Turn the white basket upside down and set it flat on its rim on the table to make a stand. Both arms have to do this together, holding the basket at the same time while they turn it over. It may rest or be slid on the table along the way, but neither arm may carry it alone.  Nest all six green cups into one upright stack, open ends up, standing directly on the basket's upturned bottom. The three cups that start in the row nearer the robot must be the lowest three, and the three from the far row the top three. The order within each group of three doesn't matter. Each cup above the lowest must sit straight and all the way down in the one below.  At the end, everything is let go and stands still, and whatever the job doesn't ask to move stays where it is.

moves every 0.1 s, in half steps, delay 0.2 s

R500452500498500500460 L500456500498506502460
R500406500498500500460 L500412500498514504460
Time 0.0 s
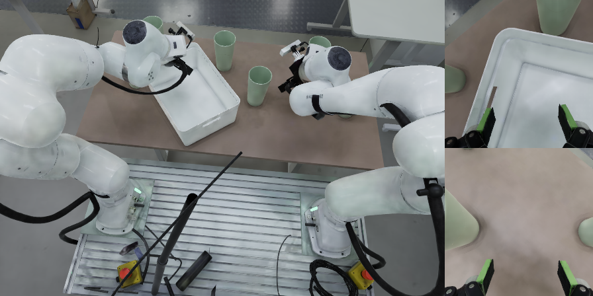C565 R569721430487588546582484555084e607608305 L461713443523586546579511439083e399608320

R498376496496502498462 L497392494497518506461
R495392490494502499472 L493414487495520507471
R475426486494502499482 L490448483493524507480
R460442478496502498492 L486458479493526509489
R444474465 L483474473495524509500
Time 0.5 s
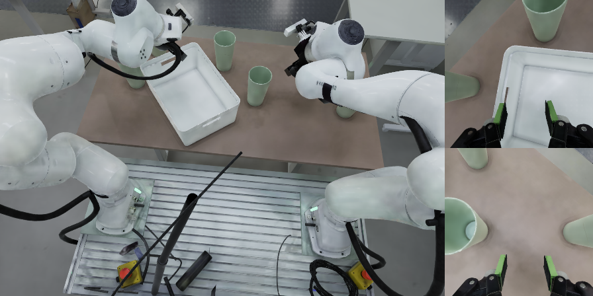C565 R567696429487589543582485555042e610609293 L460693441525588539566514427044e392610313

R442492463496502498500 L484484475497522506500
R443504465 L484490479497522506500
R441502467496502498500 L484488479495522507500
R441502465 L486486477495522507500
R440504463496502498500 L484488479497520506500
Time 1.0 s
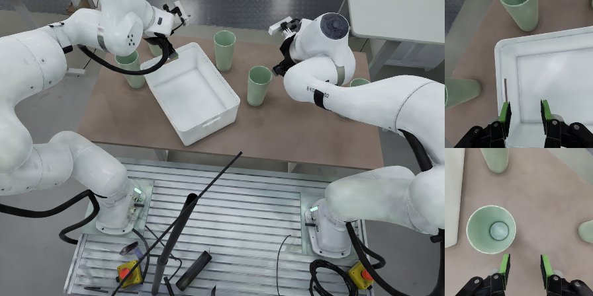C565 R552693420488591541583486554042e608610289 L456688435526592530548515414042e387611310

R462502477 L489494487498512504500
R464500479 L491492485498512504500
R453502474498500498500 L488490483497518506500
R434506462 L482486478495522507500
R458502478498502498500 L489490485496514504500
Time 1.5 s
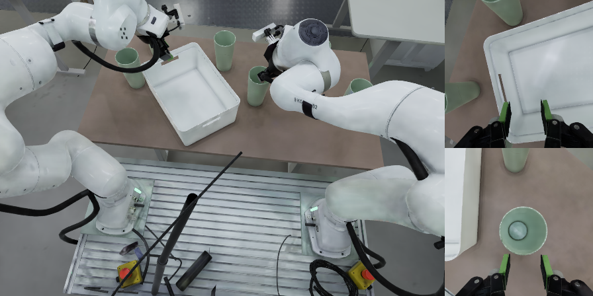C565 R539694412489592539583487555042e607610288 L453686431525594524533515407042e383612308

R464502483 L491492487498512504500
R451504474496502498500 L488492483499518506500
R432504462 L482486478497522506500
R460502478 L489490485496514504500
R464502483498502500500 L491494487497512506500
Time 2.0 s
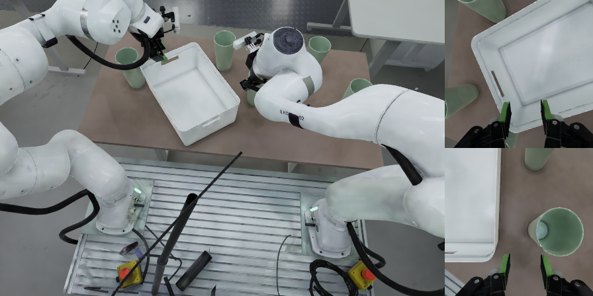C565 R524695403491593536583487554042e604610290 L449683426524596517516513402042e380613307

R453504474496502498500 L488492483497518506500
R432504462 L484486479497520506500
R458500478 L487490487498512504500
R464502481498502500500 L489494487499514506500
R453504474496502498500 L488492483497518506500
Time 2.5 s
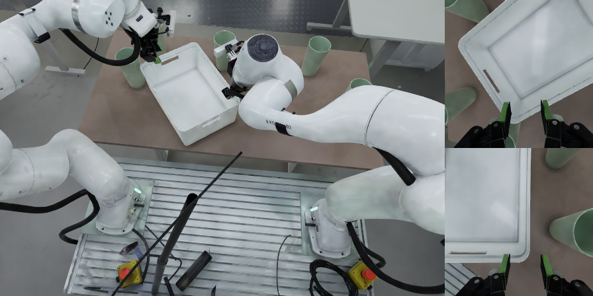C565 R513696397491593535583488554042e601609292 L446681422521597512503511401042e378614307

R432504462 L484486479495520507500
R458502478498502498500 L489488487498514504500
R464502483 L495496494
R454504476496502498500
R432504462
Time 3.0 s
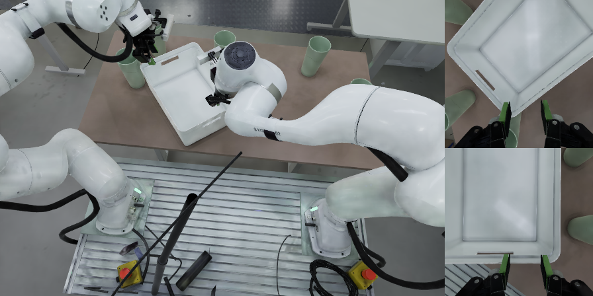C565 R502697391492594532584489554042e598609297 L443679419518598507490509401042e377615307

R458500480
R462502483498502500500
R451504474
R432504462496502498500
R460502480
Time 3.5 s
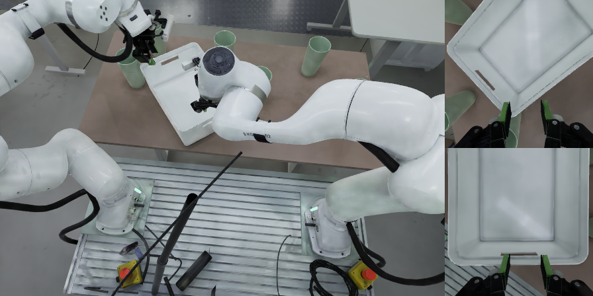C565 R488698382492595530584490554042e594609304 L443679419518598507490509401042e377615307

R462502483
R451504474500502498500
R436504462498502498500
R458500482
R469500491498500498500
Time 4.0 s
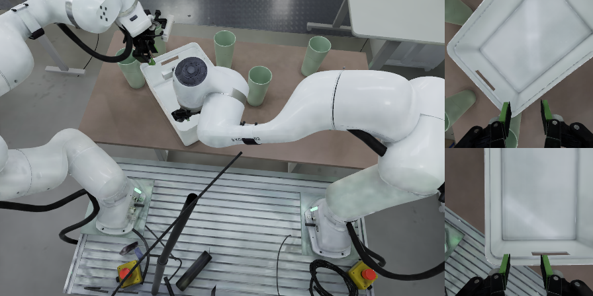C565 R474700374494596528584490553042e589610314 L443679419518598508490509401042e377615307

R470502483
R466502479498502500500
R477500490
R483500492
R483500490
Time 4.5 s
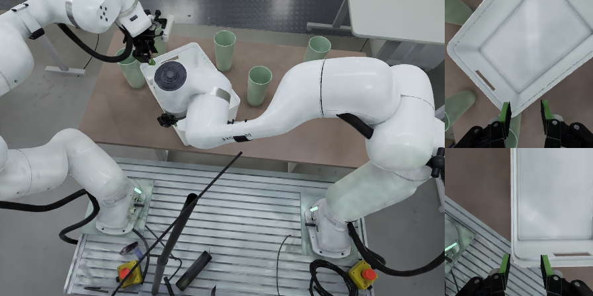C565 R467700371494596526585491552042e585612322 L443679419518598508490509401042e377615307

R485500491
R487500495498500498500
R487500495
R485500493
R491500495
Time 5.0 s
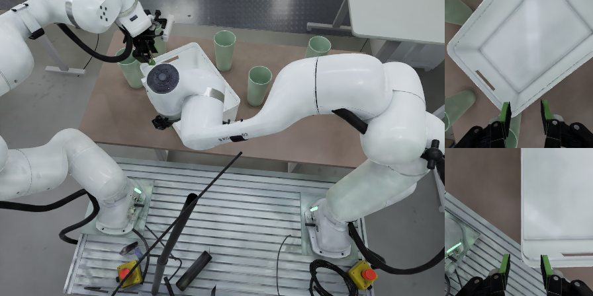C565 R464700369495597525585491553042e583613325 L443679419518598508490509401042e377615307

hold
hold
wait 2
R499526508
R499552516
R498572518
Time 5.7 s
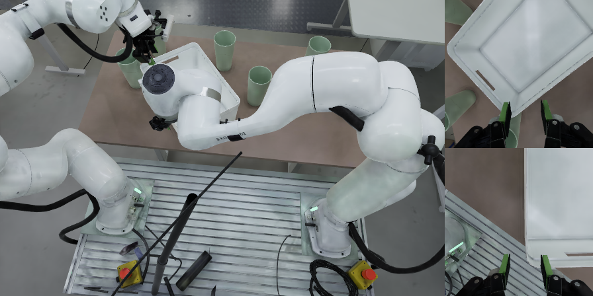C565 R463701368495597525585490552042e581614328 L443679419518598508490509401042e377615307

R496566518
R497544512
R497534508
R496516504500498500460
R496508500500498500460
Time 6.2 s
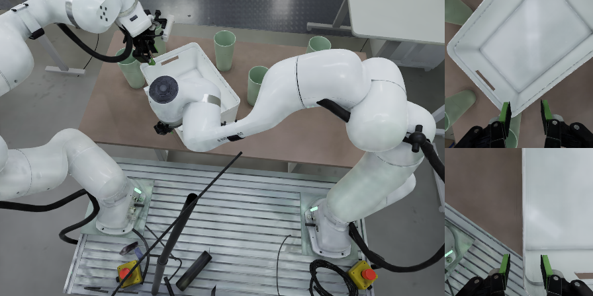C565 R463716372495597525585490552042e579617333 L443679419518598508490509401042e377615307

R498500498500498502462
R500500500500500502472
R500502500500500500482
R500502500500500500492
R515502493500496500500
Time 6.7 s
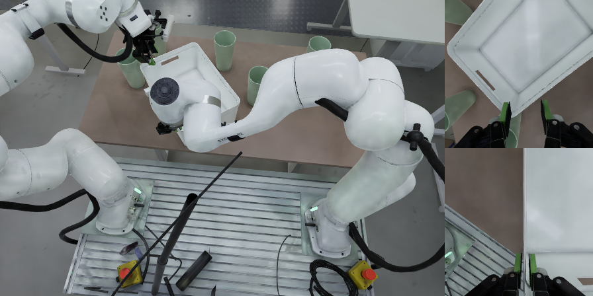C565 R462716373495597525584491553004e579616333 L443679419518598508490509401042e377615307

R531500483500490500500
R554500471500484500500 L502516474500512500500
R563500464500482500496 L505530447500522500500
R548500471498486500496 L503526449500518500500
R548500471498486500496 L500520460500516500500
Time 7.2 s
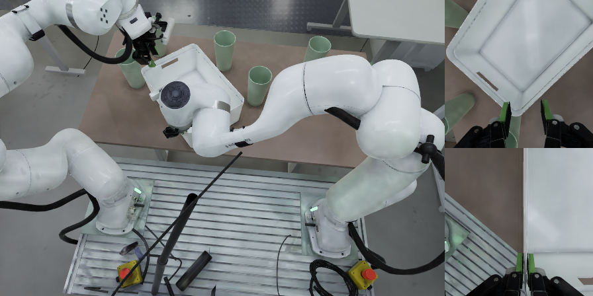C565 R471716368493597525578490561004e584613324 L444683414518598505481509402042e374616305

R552500471498484502496 L502522460500520500500
R563500468500482502496 L505528451500522500500
R565500464500482502496 L503524451500522498500
R561500466498480502496 L503524451500522500500
R559498470498482502496 L506526453500520500500
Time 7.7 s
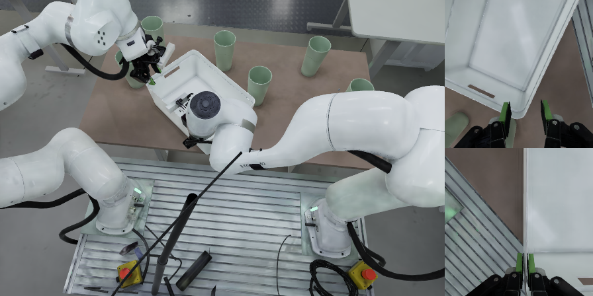C565 R487716359489597523567490574004e595609300 L445689401520598502462509408042e366623299

R561498468500482502496 L507526449500514500500
R557498469500482502496 L509526449500510500500
R554498473500484502496 L511522451500510500500
R531498483500490502496 L507512471
R517498490498494502496 L508510477
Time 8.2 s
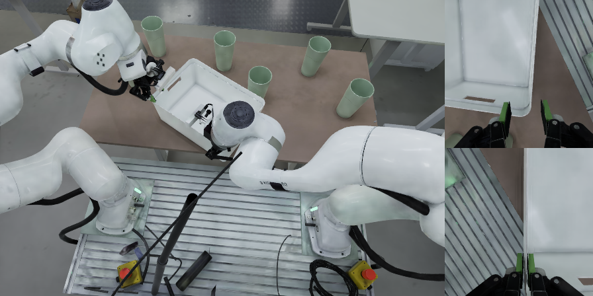C565 R500716353486597521555490583004e606610287 L447695389520598500452509413042e361628295

R512498495498494502496 L510510475
R516498495500494500496 L511512471
R515498491500496500496 L508508479
R511498493500496500496 L507508485
R510498497 L509506485
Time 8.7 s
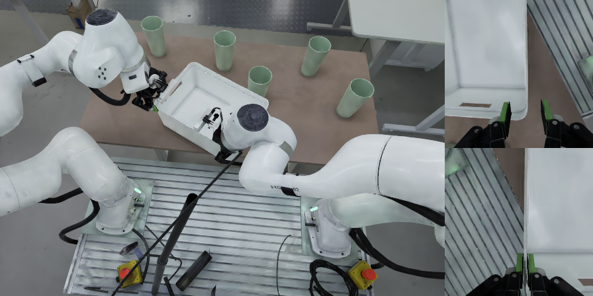C565 R504716350485597520551490585004e611612283 L449698383520598500451509413042e358631292

R508498495 L507506485
R508498495500498502496 L505504486
R510498495500496502496 L505506487
R506498497 L505502489
L504500496
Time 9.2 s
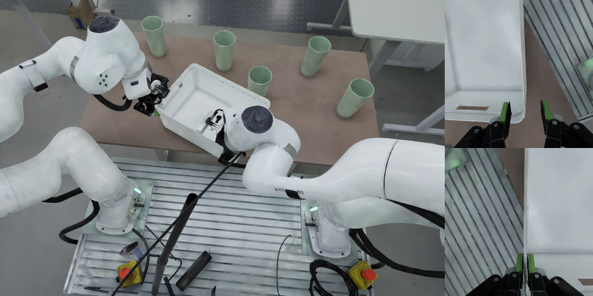C565 R507716350484597520549490586004e613612281 L450700380520598500451509413042e357633291

hold
hold
hold
hold
hold
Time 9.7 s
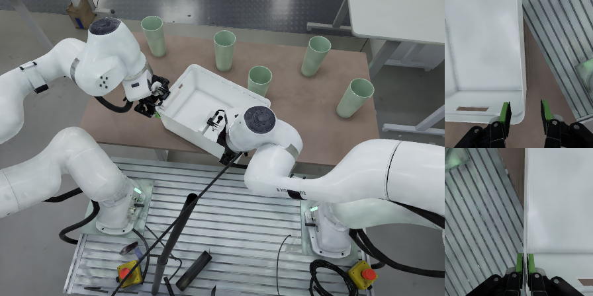C565 R507716349484597520549490587004e614612281 L451700379520598500451509413042e357633291

L506526501
L514554503500502500500
L519570506
L519564506500504500500
L512544503
L510536501
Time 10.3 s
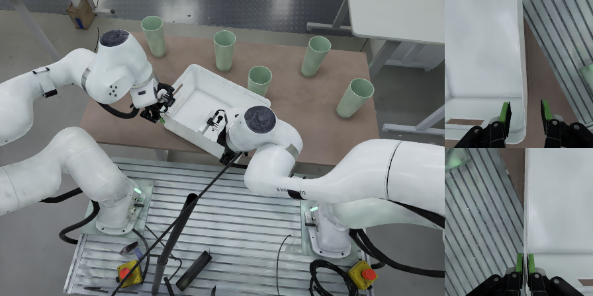C565 R507716349483597520549490587004e615612281 L454712380520598499450509414042e359630293

L504516502500500500460
L500506502500500500460
L500500502500500500461
L500502500500500500471
L500502500500502500480
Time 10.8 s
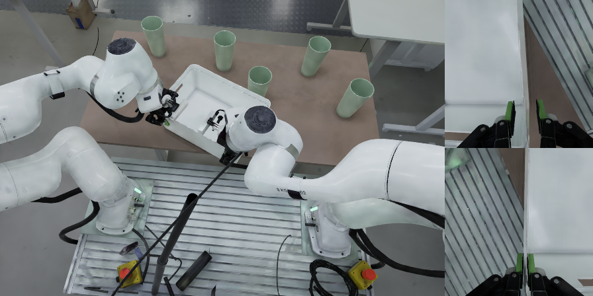C565 R507716349483597520549490587004e615612281 L455716380520598499450509414020e361627296

L500502500500502500489
hold
L500502500
R502484498494500503496 L502486498496500502500
R504468496490498505496 L501470494492498505496
R507442493481496510496 L503442486481496512496
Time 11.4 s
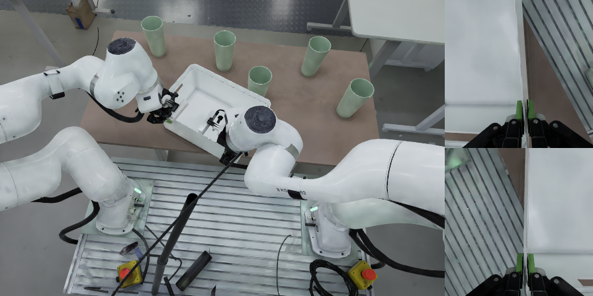C565 R507716349483597519549491587004e616613281 L455716380519598498449508414004e361626297

R509428491475494512496 L502426482475494514496
R510422495469492515496 L502420484469494517496
R510426499469490515496 L501422486469492517496
R509434505467490515496 L499432490467492517496
R509438511469490515496 L500434496469490517496
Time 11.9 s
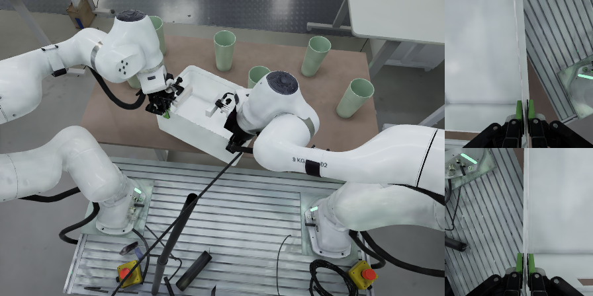C565 R509698348470595496544517588004e624613283 L455699376508597477455483412004e368620305

R506444518467488515496 L496440502467490515496
R502448524467488513496 L492444505467490515496
R501452530467488513496 L491450511467490513496
R501456534467488511496 L491452515467490513496
R500462540467486511496 L490458519467490513496
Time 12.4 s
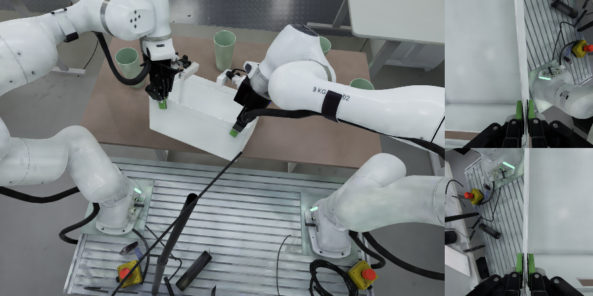C565 R510684353459585466531548582004e623611294 L454685376499587450467452418004e382611319

R498466544465486511496 L488462523465490513496
R495472551465486509496 L487468529465488511496
R493474553465486509496 L487470531465488509496
R491480559467486507496 L485476538467490509496
R490484561465488507496 L484478542467490509496
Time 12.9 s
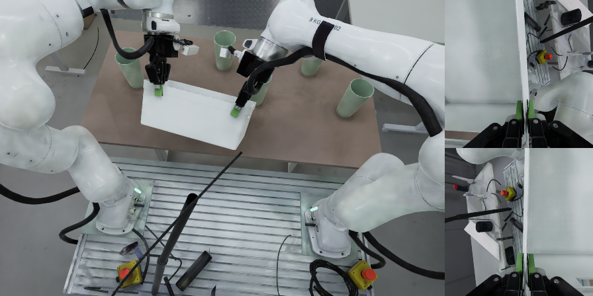C565 R510676365456565438517573566004e610609313 L452677382497566425482426435004e398609335

R490490565465488507496 L484486548467490507496
R488494569465488507496 L485490550464490505496
R494498543478492504496 L491492531480494504496
R494500543480492502496 L491496531480496504496
R491498549474492502496 L489494535476494502496
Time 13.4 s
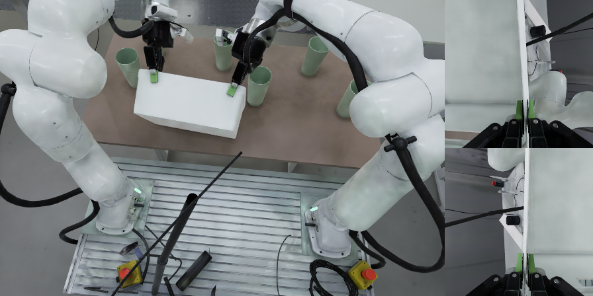C565 R507675381459542419506590543004e590615337 L448676393501543410493410457004e414613353

R491504551476492502496 L489500535476494502496
R493518557476492504496 L492512543476494502496
R493504551474494502496 L492498539474496502496
R491502551476494502496 L490500539476494502496
R493512553474494502496 L492506541476496502496
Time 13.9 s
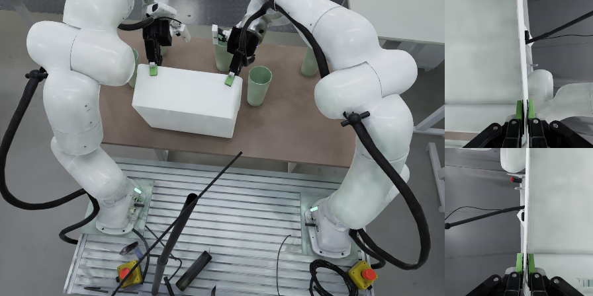C565 R505676393463523410501597525004e580628354 L445676401505523403497403476004e423622368

R494496541474494502496 L493490531478498502496
R492492543476496502496 L491486533476496502496
R496504526478496502496 L496498518478498502496
R501502506478498500496 L500496504478500500496
R502506498494498499496 L502500500496500498496
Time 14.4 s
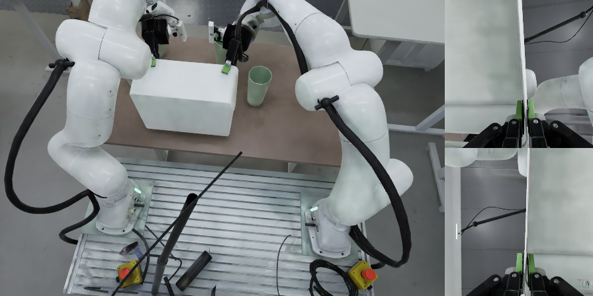C565 R503678403466503406498600504004e576644369 L443679409508503400500400497004e427632381

R500514500510500499496 L500508502512500499496
R499514492514498499496 L499506492516500499496
R498508482506498497496 L498502482508500499496
R500510480502500498496 L500506480504500500496
R499512486504500500496 L499506486506500499496
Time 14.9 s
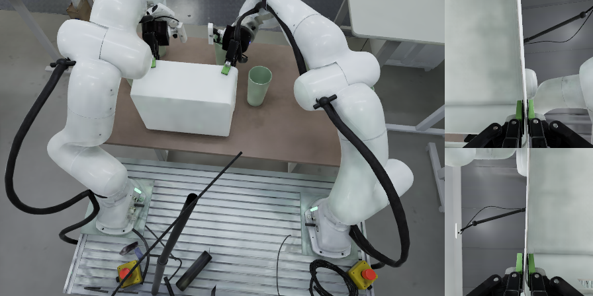C565 R503680402467507406499600508004e576644369 L443681407508507401500400493004e427632380

R499508486506500499496 L499506486508500499496
R499510486506500499496 L499508484506500497496
R499508488 L501508488
R499506494 L499506494
R500506500 L500506500
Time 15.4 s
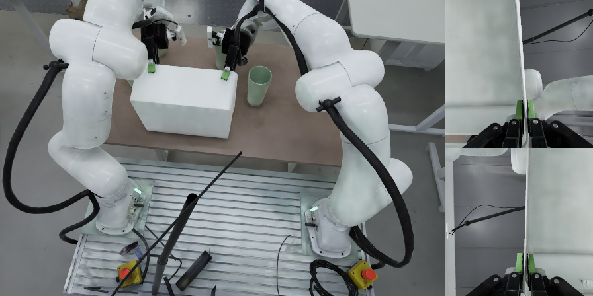C565 R503681399466511406499599513004e576641367 L442681405508511401499401489004e426629377

R500504500 L500506500
R500504500 L500506500
R500504500 L500506500
R500504500 L500506500
R500504500 L500506500
R500504500 L500506500
R500504500 L500506500
R500504500 L500506500
R500504500 L500506500
R500504500 L500506500
R500504500 L500506500
R500504500500500500526 L500506500502500500525
R500504502500500500526 L500506500502500500525
R511500529500500500523 L499500530502500502523
R521492556500500500513 L495488559500500500514
